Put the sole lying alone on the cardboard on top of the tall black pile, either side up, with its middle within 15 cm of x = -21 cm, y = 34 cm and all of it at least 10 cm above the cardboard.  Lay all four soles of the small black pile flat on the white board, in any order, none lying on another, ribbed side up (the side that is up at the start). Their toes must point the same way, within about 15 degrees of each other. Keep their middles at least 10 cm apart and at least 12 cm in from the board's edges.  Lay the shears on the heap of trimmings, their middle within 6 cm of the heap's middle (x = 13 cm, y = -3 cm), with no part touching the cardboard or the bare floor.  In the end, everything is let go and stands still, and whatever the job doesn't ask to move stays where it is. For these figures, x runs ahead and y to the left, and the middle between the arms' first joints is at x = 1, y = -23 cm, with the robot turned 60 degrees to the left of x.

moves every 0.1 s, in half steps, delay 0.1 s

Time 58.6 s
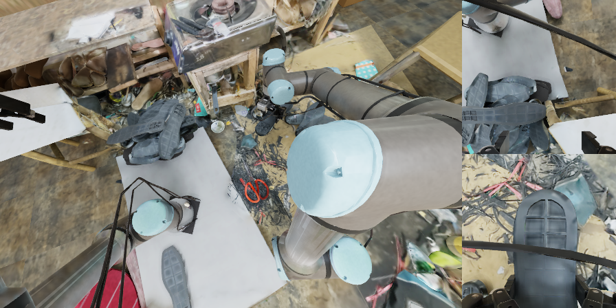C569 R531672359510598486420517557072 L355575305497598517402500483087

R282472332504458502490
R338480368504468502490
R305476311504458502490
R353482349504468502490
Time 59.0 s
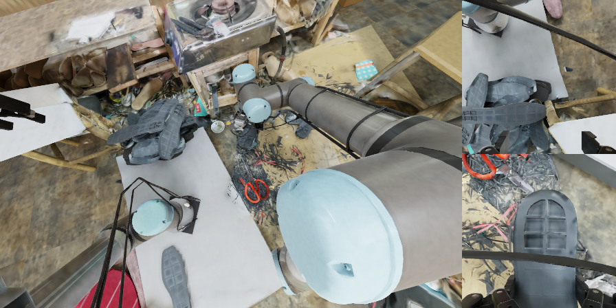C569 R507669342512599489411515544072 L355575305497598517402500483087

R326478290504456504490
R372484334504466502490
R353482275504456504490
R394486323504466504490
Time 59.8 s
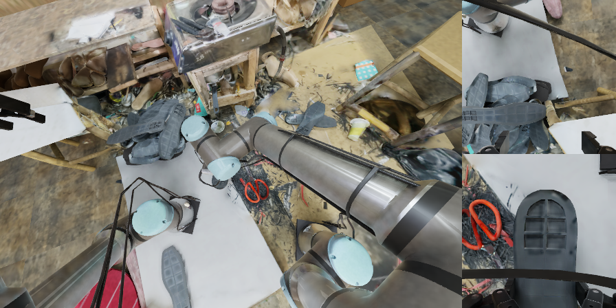C569 R474665296512599496402512514072 L355575305497598517402500483087

R443492266502458504490
R460494238502454506490
R481496229502452506490
R492496284502462504490
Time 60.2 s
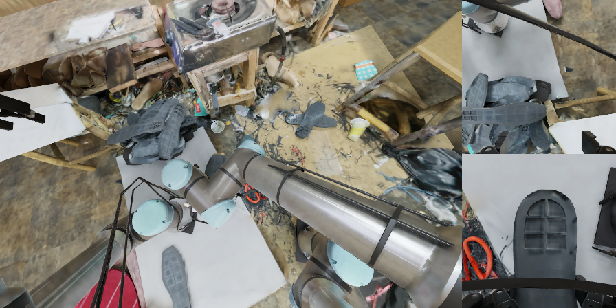C569 R466664265510599499401510495072 L355575305497598517402500483087

R507498275502458506490
R524500283500458506490
R536502284500458506490
R545504302500460504490
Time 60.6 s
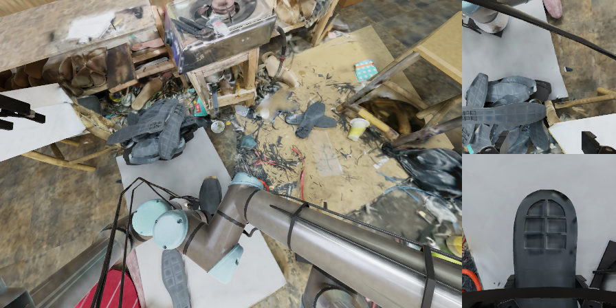C569 R466664237508600501403508478072 L355575305497598517402500483087

R544504334500466504490
R538504378500476502490
R526502423500484502490
R516502457500492502490
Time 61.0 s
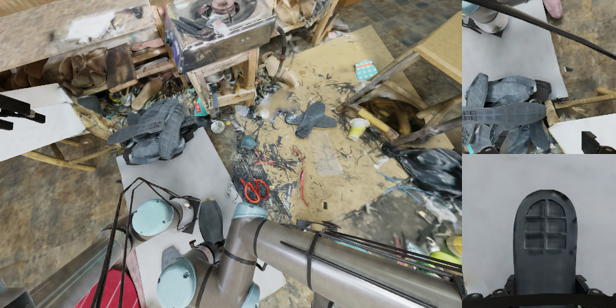C569 R471664216506600502407507464072 L355575305497598517402500483087

R507500478
R504500490
R502498496
hold
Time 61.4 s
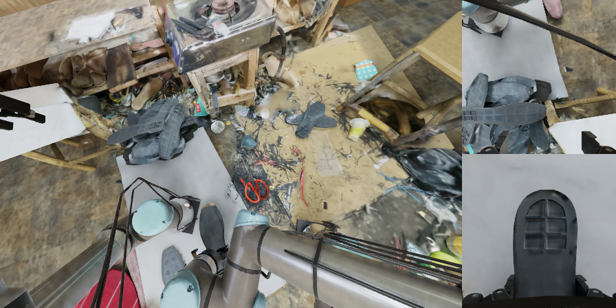C569 R472665213506600503408506462072 L355575305497598517402500483087

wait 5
R489510484500496500490
R467532441500490500490
R444564384500482500490
R430594329500474502490
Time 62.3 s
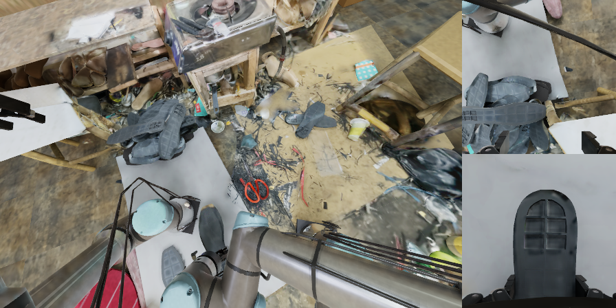C569 R471666210505600503409506460072 L355575305497598517402500483087

R433612301498470502490
R447604316498474502490
R468578363498480502490
R482550415500488502490
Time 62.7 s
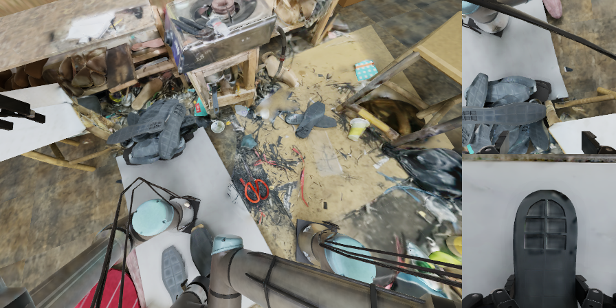C569 R464677189504600503413505450072 L355575305497598517402500483087

R492528454500494500490
R495514478
R498506490
R498502496
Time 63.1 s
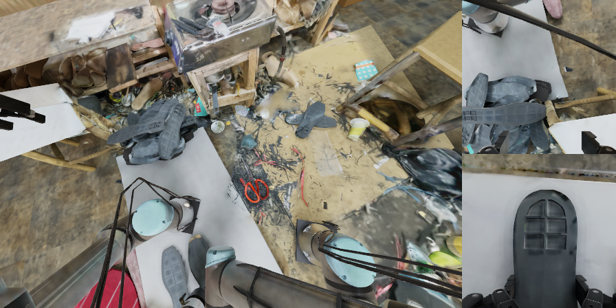C569 R462682181504600503415505447072 L355575305497598517402500483087

hold
hold
hold
hold
R500500502500500500517
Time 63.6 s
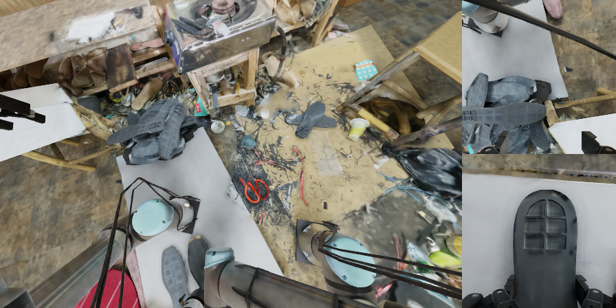C569 R462682181504600503415505447072 L355575305497598517402500483087

R500500502500500500517
R500488502500500500517
R500476502500500500517
R500448500500500500514
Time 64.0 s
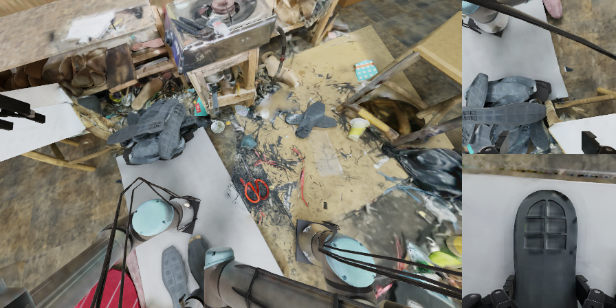C569 R462682181504600503415505447081 L355575305497598517402500483087

R500424500
R509410528
R521404557
R530404583
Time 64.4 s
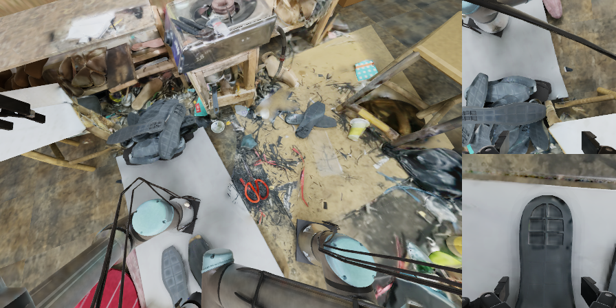C569 R462674182504600503415505447088 L355575305497598517402500483087

R537406600
R543408608
R545410614
R546410616
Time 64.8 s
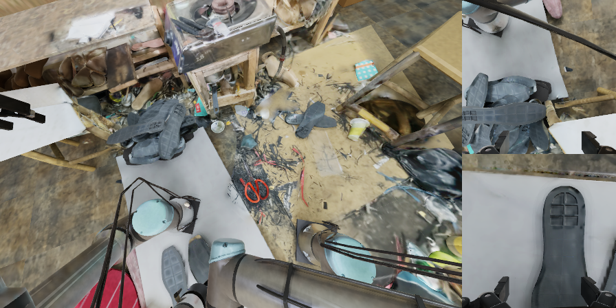C569 R466663193504600503415505447088 L355575305497598517402500483087

R546410616
R536432588
R525454559
R514474533
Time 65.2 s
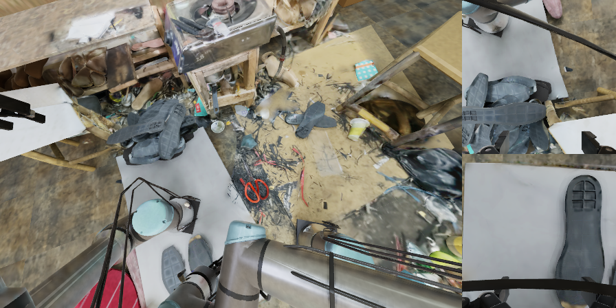C569 R471653206504600503415505447088 L355575305497598517402500483087

R507486516
R502492508
R500496504
hold
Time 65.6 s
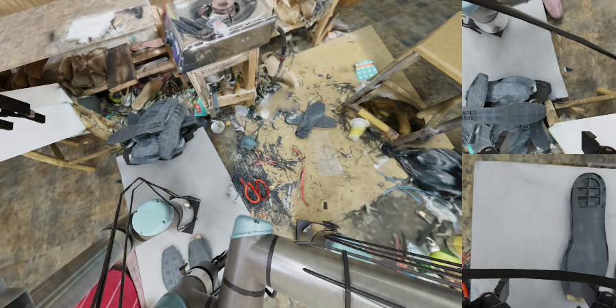C569 R472650209504600503415505447088 L355575305497598517402500483087

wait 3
R498502504
R493504520500504502500
R484506547500510502500
R474512583498516502500
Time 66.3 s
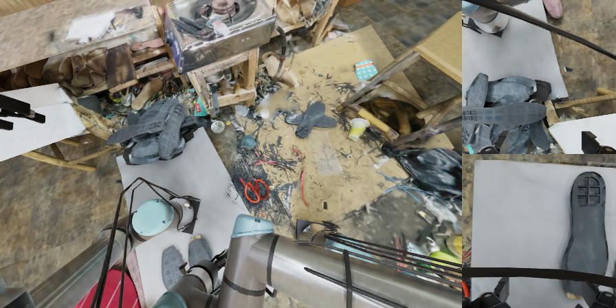C569 R472650210504600503415505447088 L355575305497598517402500483087

R468518622498522502500
R463522660496528502500
R467526700496534502500
R477532735496540504500
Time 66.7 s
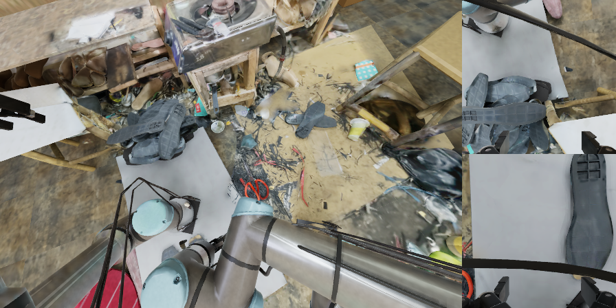C569 R468652223503600502411504455088 L355575305497598517402500483087

R495538771496546504500
R502530716496536504500
R523534737496540504500
R550538758498542504500
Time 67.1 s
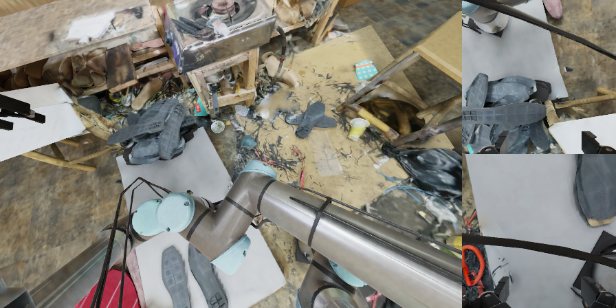C569 R466655252502600500405502470088 L355575305497598517402500483087

R546532708498534504500
R575538739498540504500
R608544761498544506500
R596538712498536504500
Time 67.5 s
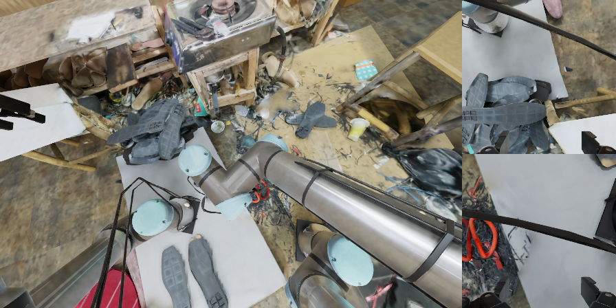C569 R472659280500600499401500486088 L355575305497598517402500483087

R633544736500542506500
R604534671500530504500
R646542699500536504500
R688548717500542506500
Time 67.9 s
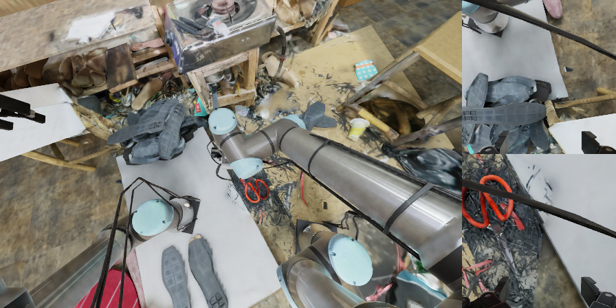C569 R485664307498600499400498502088 L355575305497598517402500483087

R660540677500536504500
R703548689502540506500
R654536633502530504500
R695544643502534504500
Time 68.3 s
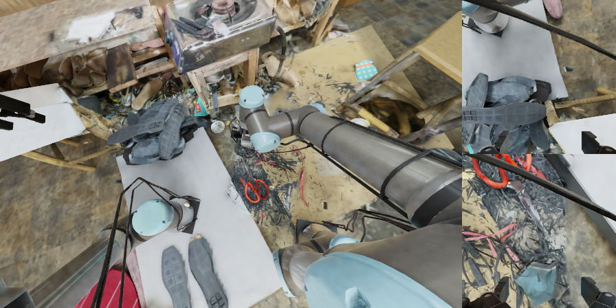C569 R505669330496600501402496518088 L355575305497598517402500483087

R733550645502538504500
R696542615502532504500
R728546613502536504500
R745548601502536504500
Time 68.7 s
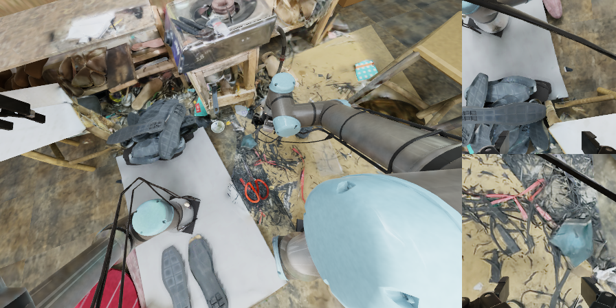C569 R530674347494600502405494532088 L355575305497598517402500483087

R698540575502528504500
R713542568502530502500
R717542554502530502500
R720544544504530502500
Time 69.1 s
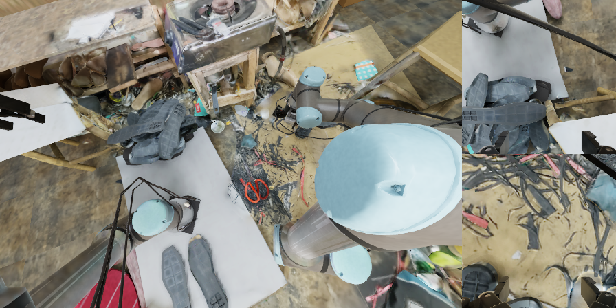C569 R556678358493600504411492544088 L355575305497598517402500483087

R710542532504528502500
R679536522502524502500
R633528512502518502500
R586518506500512502500
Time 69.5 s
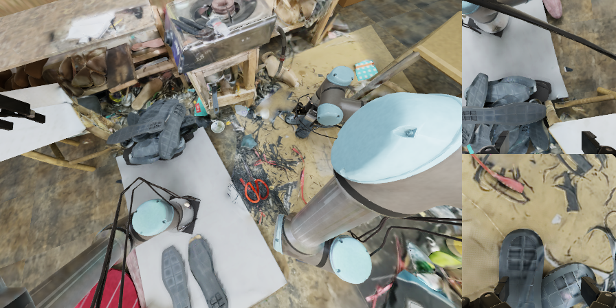C569 R581683362493600507416491554088 L355575305497598517402500483087

R548512502500506502500
R524508501
R510506500
R504504500
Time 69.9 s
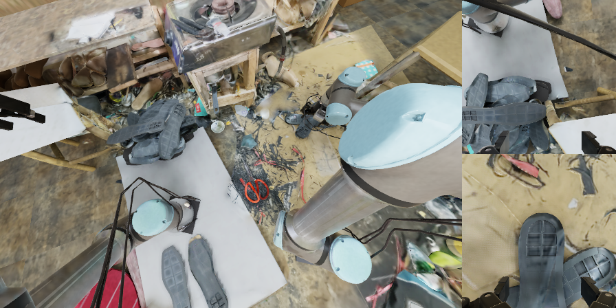C569 R589684363493600507418490557088 L355575305497598517402500483087

hold
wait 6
R500524502
R498566506
R496588506
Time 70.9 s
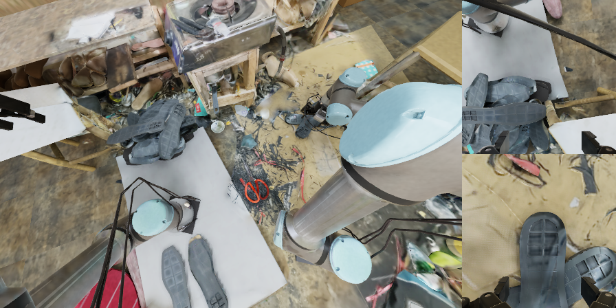C569 R589686363493599507418490557088 L355575305497598517402500483087

R496580502
R494558500
R496534498
R496518498
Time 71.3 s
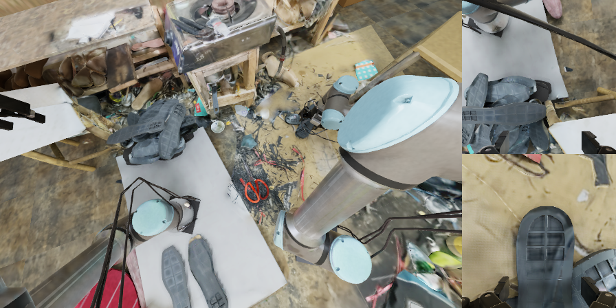C569 R589694364493599507419490557088 L355575305497598517402500483087

R498508498
R498504498
hold
hold
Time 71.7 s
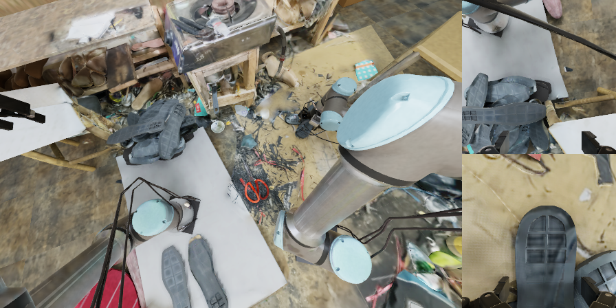C569 R589696364493599507418490557088 L355575305497598517402500483087

hold
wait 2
R500500500500498500460
R500500500500498500460
R500500500500498500460
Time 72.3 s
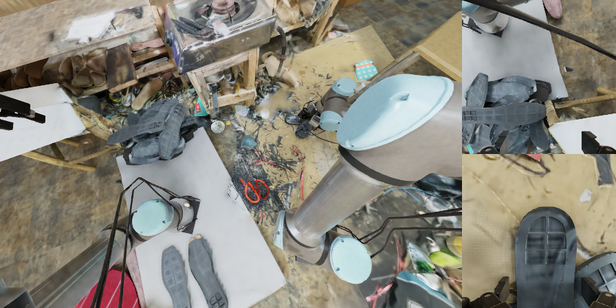C569 R589696364493599507418490557088 L355575305497598517402500483087

hold
R500500502500500500460
R500500502500500500460
R500500502500500500460
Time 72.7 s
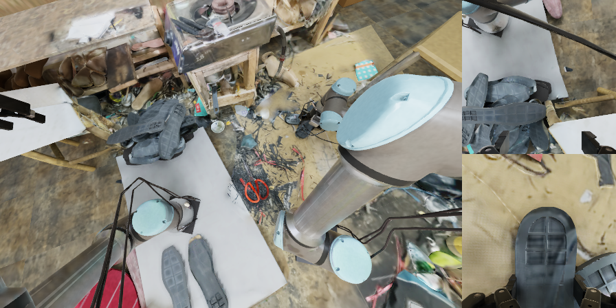C569 R588696364493599507418490556069 L355575305497598517402500483087

R500500502500500500460
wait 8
R500474500
R500448500
R500414500
R500386500
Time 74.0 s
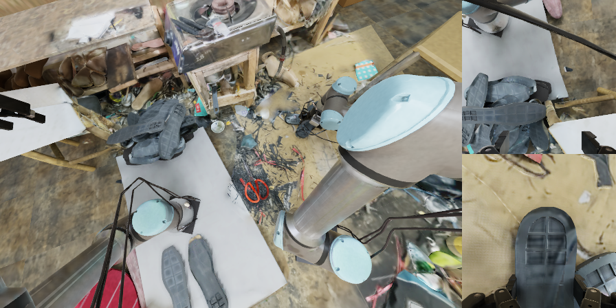C569 R588694364493600506418490556069 L355575305497598517402500483087

R500404500
R500430500
R500458500
R500478500
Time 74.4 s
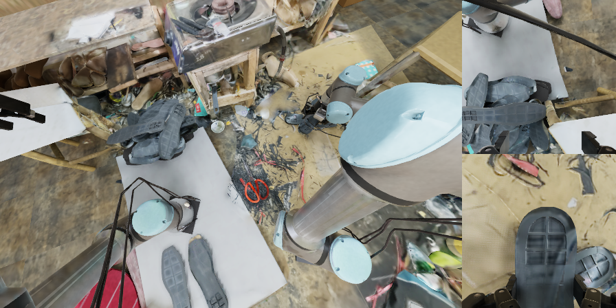C569 R588683364493600507418490556069 L355575305497598517402500483087

R500488500
hold
hold
R500508502
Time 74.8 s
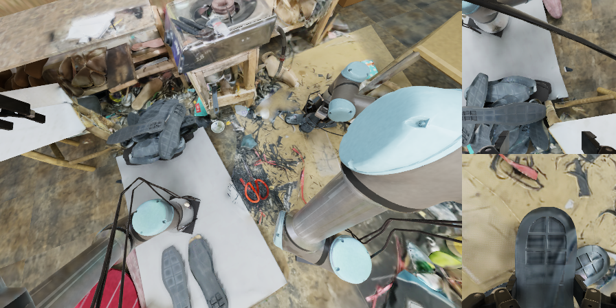C569 R588680364493600507418490556069 L355575305497598517402500483087

R500508500
R500508500
R500508500
R500508498
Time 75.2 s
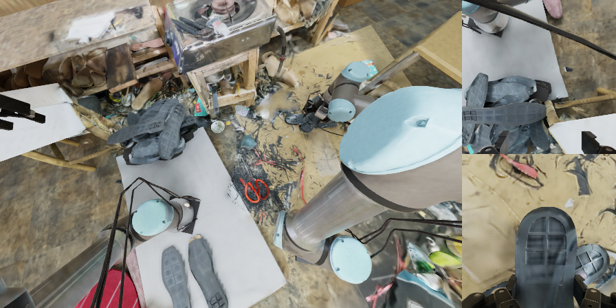C569 R589680364493599507418490556069 L355575305497598517402500483087

R500504498
hold
hold
hold
